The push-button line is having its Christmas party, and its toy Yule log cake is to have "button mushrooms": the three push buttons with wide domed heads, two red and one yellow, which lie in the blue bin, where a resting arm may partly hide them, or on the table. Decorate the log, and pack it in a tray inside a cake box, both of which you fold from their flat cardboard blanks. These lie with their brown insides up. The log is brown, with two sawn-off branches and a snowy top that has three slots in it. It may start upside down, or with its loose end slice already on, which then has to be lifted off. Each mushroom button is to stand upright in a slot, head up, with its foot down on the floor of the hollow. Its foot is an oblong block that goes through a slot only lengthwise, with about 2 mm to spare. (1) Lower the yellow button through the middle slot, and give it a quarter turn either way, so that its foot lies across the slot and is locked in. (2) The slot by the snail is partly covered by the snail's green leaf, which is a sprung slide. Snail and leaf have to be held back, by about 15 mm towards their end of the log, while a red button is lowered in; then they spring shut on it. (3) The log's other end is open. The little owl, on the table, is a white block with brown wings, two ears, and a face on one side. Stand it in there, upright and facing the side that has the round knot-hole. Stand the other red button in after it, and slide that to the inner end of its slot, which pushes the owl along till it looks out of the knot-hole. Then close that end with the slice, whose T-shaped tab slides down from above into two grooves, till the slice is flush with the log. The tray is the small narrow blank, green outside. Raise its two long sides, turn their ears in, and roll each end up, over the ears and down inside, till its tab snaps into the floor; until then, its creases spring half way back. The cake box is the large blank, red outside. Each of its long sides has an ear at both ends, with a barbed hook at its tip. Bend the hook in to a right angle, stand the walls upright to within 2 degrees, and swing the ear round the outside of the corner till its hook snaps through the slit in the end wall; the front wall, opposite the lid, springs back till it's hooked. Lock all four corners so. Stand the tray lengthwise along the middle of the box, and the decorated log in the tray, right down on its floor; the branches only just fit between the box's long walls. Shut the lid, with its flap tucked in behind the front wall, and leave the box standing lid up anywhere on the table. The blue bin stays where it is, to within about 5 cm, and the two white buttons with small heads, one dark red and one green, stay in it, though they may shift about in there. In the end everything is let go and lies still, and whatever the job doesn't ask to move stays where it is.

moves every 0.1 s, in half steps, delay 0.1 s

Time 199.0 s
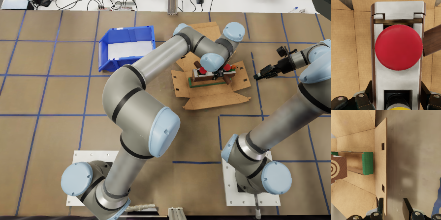C572 R620724370429569489569572511029 L560716372500600500486500599062

L503506501
L501504502
hold
hold
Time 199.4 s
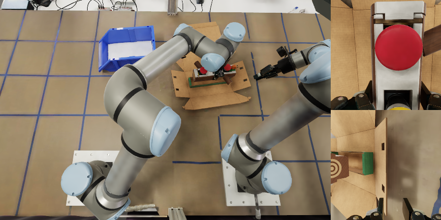C572 R620724370429569489569572511029 L560717372500600500486500599062

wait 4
L498506501
L498512501
L495524503
L493538504
L495540503
L496540502
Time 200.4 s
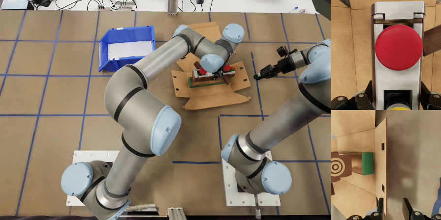C572 R620724370429569489569572511029 L559720373500600500485500599062

L498532501
L498524501
L497516499
L499510498
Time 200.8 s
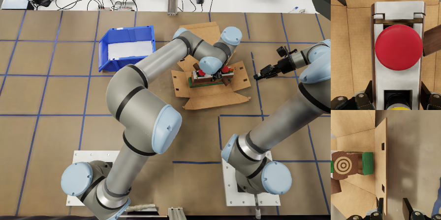C572 R620724370429569489569572511029 L559723373500600500485500599062

L499506498
hold
hold
hold
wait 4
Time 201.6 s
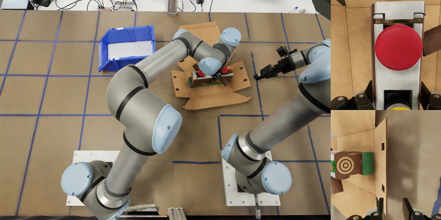C572 R620724370429569489569572511029 L559724373500600500485500599062

L500502500
L500506500
L500508500
L500508500
L500508500
L500508500
L500508500
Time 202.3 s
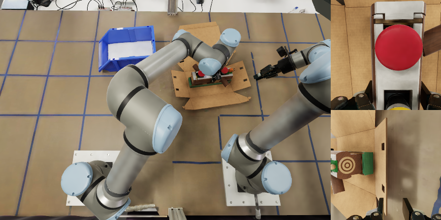C572 R620724370429569489569572511029 L559725373500600500485500599062

L500508500
L500508500
L500508500
L500508500
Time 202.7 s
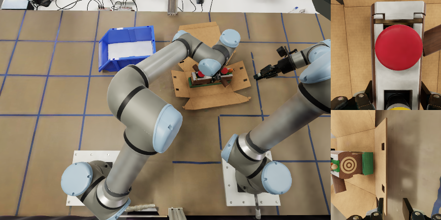C572 R620724370429569489569572511029 L559726373500600500485500599062

L500508500
L500508500
L500508500
L500508500
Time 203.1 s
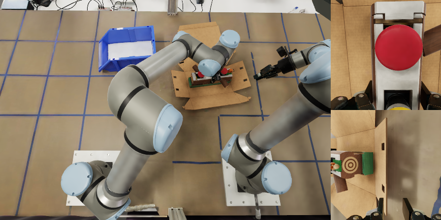C572 R620724370429569489569572511029 L559727373500600500485500599062

L498506501
L498504501
hold
hold
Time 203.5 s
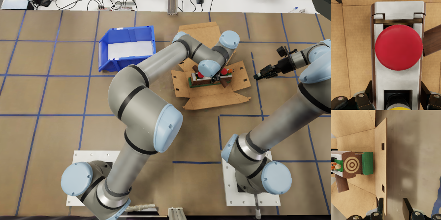C572 R620724370429569489569572511029 L559728373500600500486500599062

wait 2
L500502500
L500506500
L500510500
L500514500
L500516500500498500490
L500518500
L500516500
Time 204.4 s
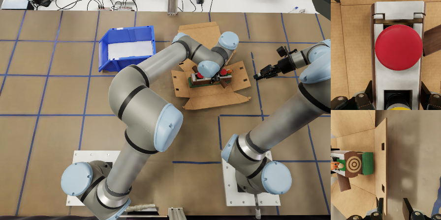C572 R620724370429569489569572511029 L559730373500600500485500599062

L500514500
L502510499
L502506499
hold
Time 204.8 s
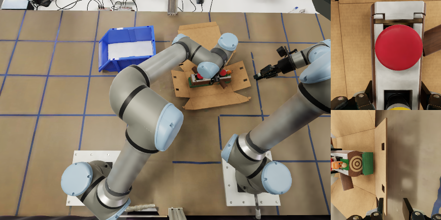C572 R620724370429569489569572511029 L559731373500600500485500599062

hold
hold
hold
L500500500500500500517
L500500500500500500517
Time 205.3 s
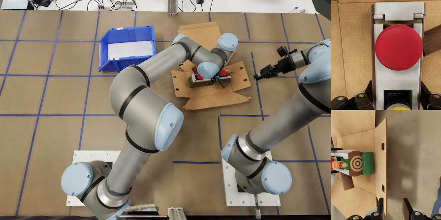C572 R620724370429569489569572511029 L559731373500600500485500599062

L500500500500500500517
L500500500500500500517
L500486500500500500517
L500470500
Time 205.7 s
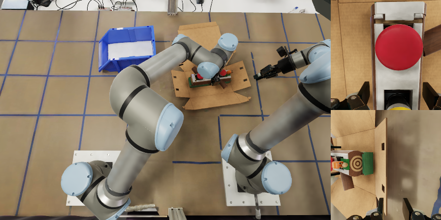C572 R620724370429569489569572511029 L559732373500600500485500599079

L500426500
L501382502
L473362492502514492500
L444358480506530486500
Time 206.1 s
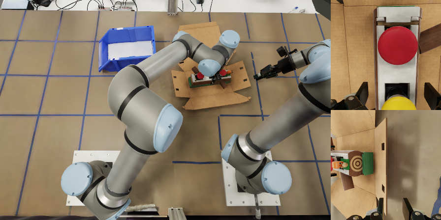C572 R620724370429569489569572511029 L559723373500600500485500599079

L420390472512552476500
L404424465519570467500
L393454460522584461500
L384474457527592456500
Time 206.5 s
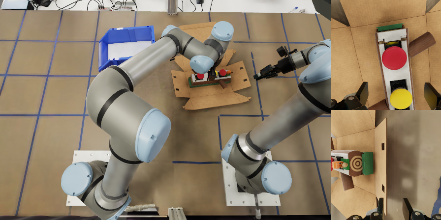C572 R620724370429569489569572511029 L550711370511599503507496600079

L378484454528596455500
L374490451531596456500
L372492450539594459484
L369494449548592459484
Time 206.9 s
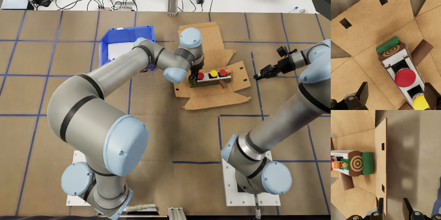C572 R620724370429569489569572511029 L535710364531595506543480588079

L371494448554590460469
L372494450558588460469
L380498453560586459462
L391504456561584461470
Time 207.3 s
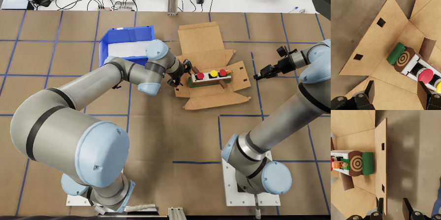C572 R620724370429569489569572511029 L520709358550586510566455561055

L400526460556572464474
L408546463551562468482
L429564472541548476489
L449578480535536481500
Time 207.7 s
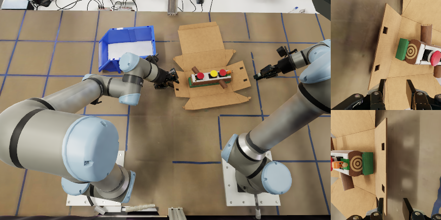C572 R620724370429569489569572511029 L508713354565575511571435527031

L467572486525524487500
L480562492518516491500
L488540495511510494500
L494524497507506496500
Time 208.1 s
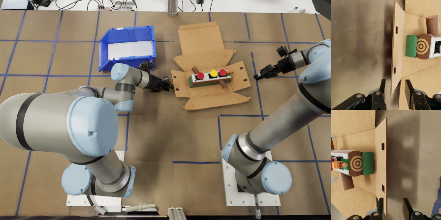C572 R620724370429569489569572511029 L504722352570570511569429514030

L496512497
L497506499
hold
hold
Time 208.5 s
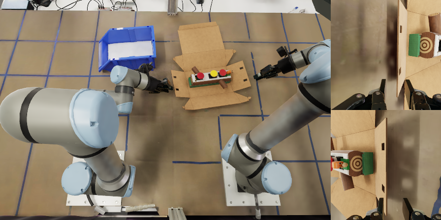C572 R620724370429569489569572511029 L504723352571570511569428512030

hold
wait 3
R491504500 L510504502
R483508498 L517508502
R463520495 L535518506
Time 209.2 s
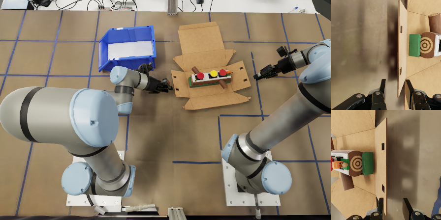C572 R620724370429569489569572511029 L504723352571569512569428511030

R446528492 L550524510
R443530491 L553528510
R443530491 L552528509
R455524492 L542522507
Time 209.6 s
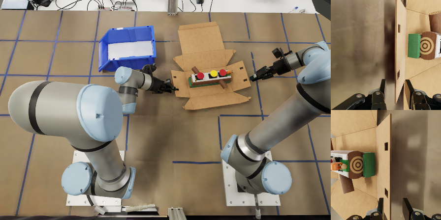C572 R614727369429569489569572511029 L509726353571570511569428511030

R465518494 L532516506
R478510496 L522510504
R486506499 L513506502
R493502499500498500471 L508504502500500500470
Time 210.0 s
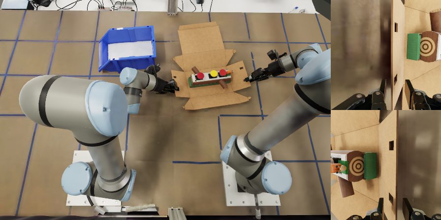C572 R610729369429569489569572511029 L513728353571570511569428511030

R496502500500498500471 L505502502500500500470
R497500499500498500471 L503500501500500500470
hold
R500500500500498500487 L501500502500500500480
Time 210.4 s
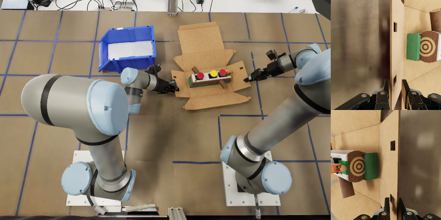C572 R609729369429569488568572511007 L513728354571569511569428511007

R500502500500500500493 L500500500500500500493
R500502500500500500493 L500500500500500500493
R500502500500500500493 L500500500500500500493
hold
R495494498 L504492500
R492488498 L507486501
R480474497500500496493 L520472503498500505493
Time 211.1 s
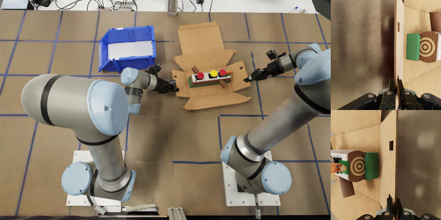C572 R609729369429570488569572512007 L514728354571569512569428511007

R469460494501500493493 L529460503498500510493
R465456494502500478493 L532458506496500522494
R464458492506500468494 L534460505494500532495
R465464494507500458495 L532464506493500542495
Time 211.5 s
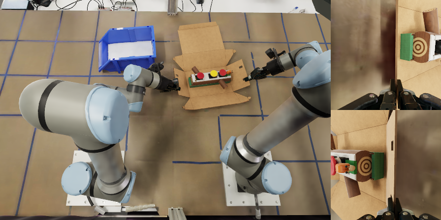C572 R606725368433573488572568512004 L517724354567574511573432512004

R467468493509500452500 L531466504492500549496
R465472494509502448500 L531470504493500551496
R465474494510502447500 L531472504492500554496
R465476494509502445497 L534474505492500554496
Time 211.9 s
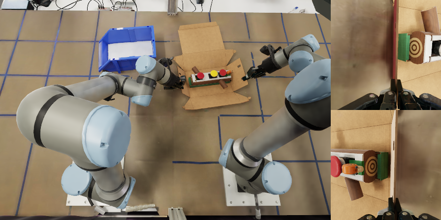C572 R602722367449586491584552515004 L521721355551586508585449514004

R465478494511502444497 L534476505492500554496
R465482494511500444497 L537478505492500554496
R463484495511500444497 L537482505492500554496
R466486495510500447497 L534486505492500554496
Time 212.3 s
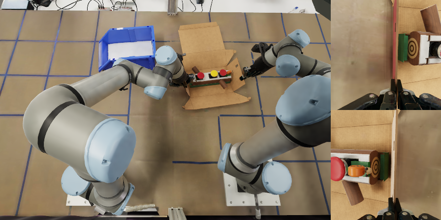C572 R598720366470595494594530516004 L525719355530595504594470516004

R466488495510500450497 L534488505491500552496
R469490496509502457497 L530490505493502547496
R473492496509502461497 L527494504494502540496
R478494498507502471497 L520494503495502530496
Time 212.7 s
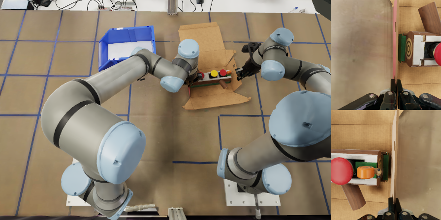C572 R594719366490599497598510517004 L529718356509600501598490516004

R484494499506500477497 L516496501496500522496
R490494498504500486497 L510498502499500514496
R494496501502500492497 L507498501499500507496
R496496500
